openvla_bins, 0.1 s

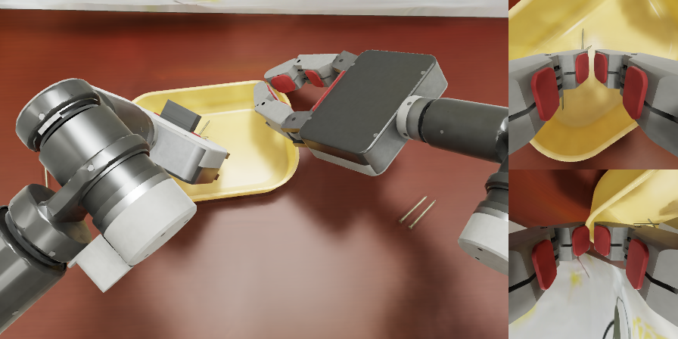R 18 -120 774, -57 -24 79, -63 74 -23, 9. L -83 -33 781, 12 1 99, 86 49 -11, 17. Camera 769, 3 -27 -96

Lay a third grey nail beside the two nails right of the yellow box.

128 128 128 128 128 128 22 129 128 127 128 129 128 41
